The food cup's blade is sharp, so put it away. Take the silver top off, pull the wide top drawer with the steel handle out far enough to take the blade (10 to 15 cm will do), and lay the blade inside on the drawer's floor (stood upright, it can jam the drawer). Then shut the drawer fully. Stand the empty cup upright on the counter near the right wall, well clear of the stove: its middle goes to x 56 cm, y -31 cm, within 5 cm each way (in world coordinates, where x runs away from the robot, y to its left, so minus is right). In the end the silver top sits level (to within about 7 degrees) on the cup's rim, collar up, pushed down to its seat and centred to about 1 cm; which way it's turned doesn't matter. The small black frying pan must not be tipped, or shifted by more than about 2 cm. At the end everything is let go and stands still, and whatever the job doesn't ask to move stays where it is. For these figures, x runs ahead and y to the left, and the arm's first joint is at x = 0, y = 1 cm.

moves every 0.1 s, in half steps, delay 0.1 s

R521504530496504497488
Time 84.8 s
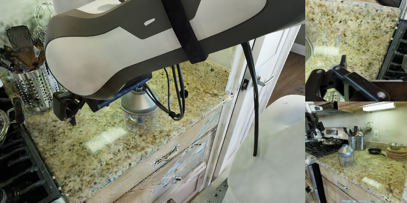C539 R462591346481597516433499426088e577501281

R542508562493506493488
R561512592490510490490
R573516608488508486500
R574516610488508486500
R573514608488508486500
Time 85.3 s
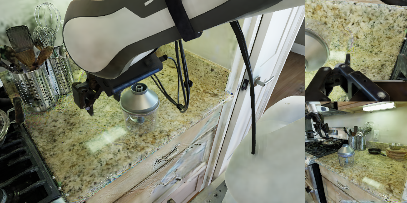C539 R472594360486598512428498431076e574500283

R569510607488508486500
R569508607487508483500
R566506609487506483500
R566508611487506483500
R566508611486506485500
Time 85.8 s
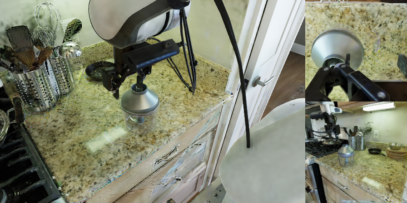C539 R485597378493600506423499436076e567497290

R568510611486508485500
R549506581488504488500
R528502551492500490500
R510496524495498493500
R504492511499496494500
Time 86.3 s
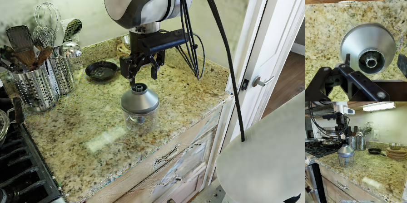C539 R492599392498600500420498440076e560494298

R507490505499496494500
R508490503
R506492503
R504496503
R502500502
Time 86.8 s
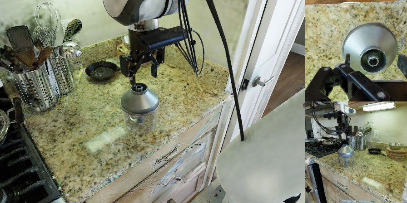C539 R493598392500600500421500439076e560494300

hold
hold
hold
hold
hold
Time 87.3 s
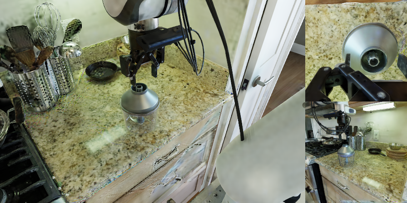C539 R493598392501600499421500438076e559494301

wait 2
R486518510
R470538519
R470556521
R472568520
R481554515
R486532510
R491514507503504505500
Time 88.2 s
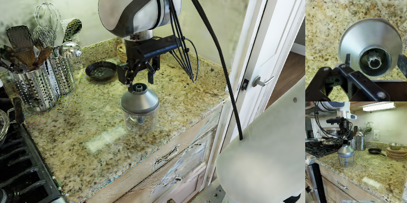C539 R490607394502600498422500437076e555493306

R491502507505504505500
R493498505505504505500
R493498505505504505500
R496500501504504503500
hold
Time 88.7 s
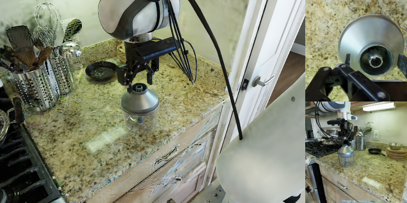C539 R489607396501600499422500438076e554493308

R499502496
R501502494
R501502494
R501500494
R501498496
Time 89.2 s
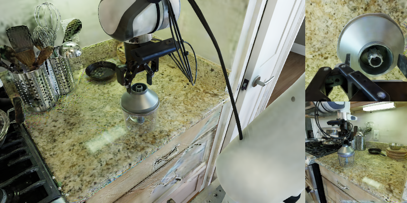C539 R489608395501600500421500439076e554493307

R500498498
hold
hold
R500498498500500502460
R500500498500500502460
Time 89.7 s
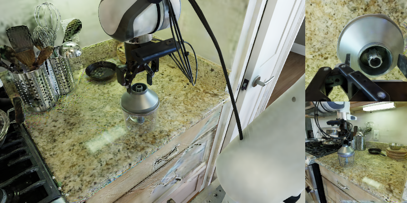C539 R489608395500600500421500439073e554493307

R500500500500500502460
R500500500500500500460
R500500500500500500460
R500500500500500500460
R500500500500500500460
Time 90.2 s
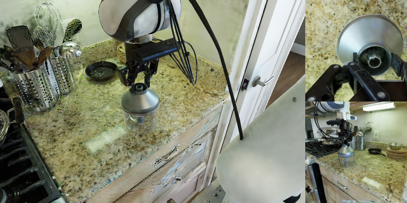C539 R489608395500600500421500439056e555493306

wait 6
R500468500
R500434500
R513410508498506500490
R528394517498514500490
R566420544498532500490
R599454564496548499490
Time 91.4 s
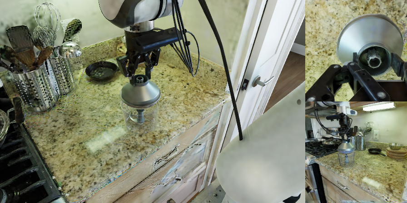C539 R492596397499600502417500444056e557493303

R623486578496560497490
R631504586494564497490
R627524585495566495490
R619542586497566495490
R594578577497558493490
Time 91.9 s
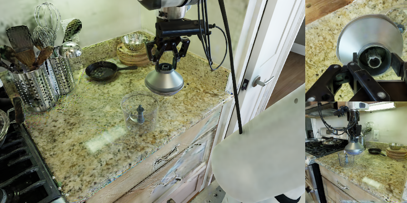C539 R515597410497600500402497481056e558493304

R573610569499552494490
R554630554497544493490
R543640544497540493490
R529622533497526493490
R518602525499514494490
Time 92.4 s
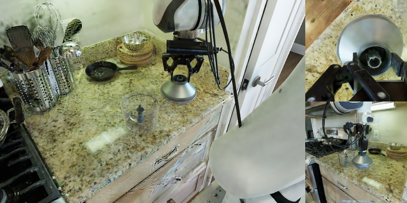C539 R526618418498600500401498510056e553494316

R509572520499506496490
R505548517
R506524515
R504510515
R504504513
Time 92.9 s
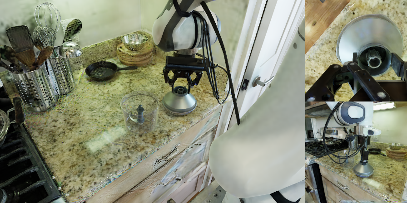C539 R527628419499600500401499512056e550495325

R504502513
R504502511
R504502511
R504502511
R502502511
R502502511
R501502506
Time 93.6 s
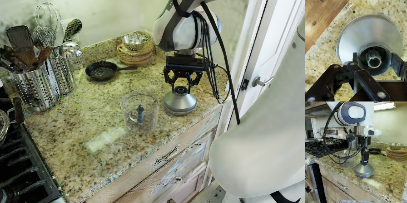C539 R527628420499600500401499513056e550495325

hold
hold
hold
hold
hold
hold
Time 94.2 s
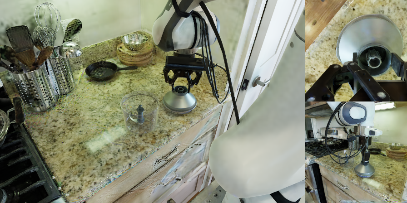C539 R527628421500600500401500513056e550495326

hold
hold
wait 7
R500498498500500500516
R500498498500500500516
R500498498500500500516
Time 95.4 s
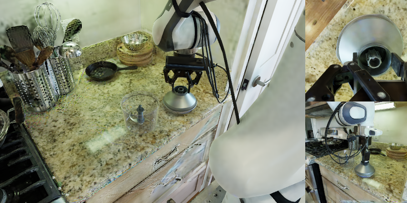C539 R527628421500600500401500512063e550495326

R500498498500500500510
hold
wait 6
R497460491498502502500
R494418485497504504500
R481426458490522512500
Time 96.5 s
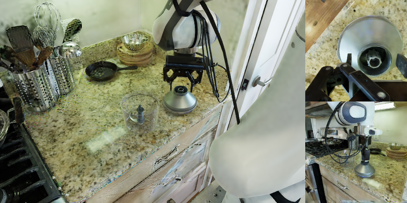C539 R527626419500600498401500513073e551495324

R467448433482540523500
R453486407474554532500
R447514395470558535500
R448528390469560537500
R446530389469562537500
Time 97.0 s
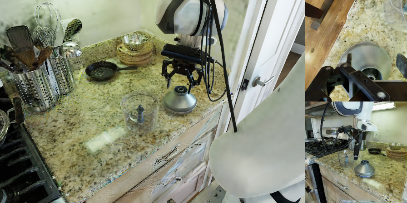C539 R521621404483597486410490542073e555493314

R455530395469564537500
R464528401469564537500
R496544406485548540500
R522560410501532541500
R554578424520518540500
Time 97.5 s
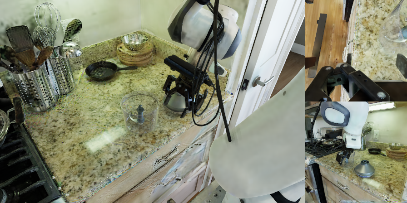C539 R517629385455587479432482571073e558493310

R578588438528510537500
R575592454533506532500
R568592469534506526500
R551598485534508516500
R542608493533508508500
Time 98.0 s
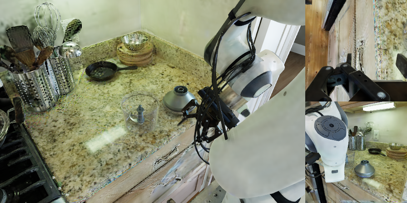C539 R527642373433574496444453569073e561494314

R526616500533510498500
R516622503532510491500
R501630504534512490500
R493638507536512490500
R503614509524508488500
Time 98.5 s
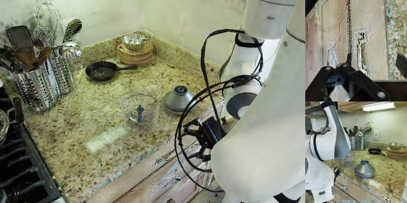C539 R523657373429568520455435561073e553498335

R517590505513502486500
R525562508505498485500
R524540514502500486500
R520526512502502488500
R519522507502502490500
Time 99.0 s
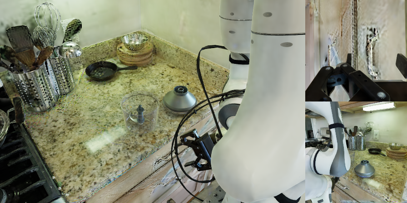C539 R524665374431568524453433557073e545505350

R516522501501500492500
R515518496499500492500
R511514498499500494500
R507508497
hold
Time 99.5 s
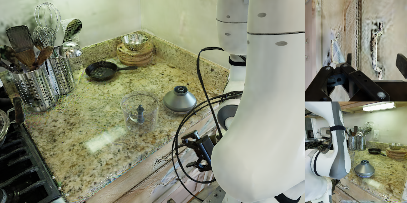C539 R526668374434571525451434557073e543506352

hold
hold
R500496502
R498496502
R498496502
R498496500
R498496500
R500496500
R500496500
R500496500
R500496500
R500496500
R500496500
R500496500
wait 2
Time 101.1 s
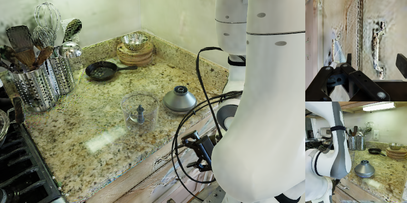C539 R526668374434571525451434557073e543506352

hold
hold
hold
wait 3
R492504509500500500460
R483506517500500500460
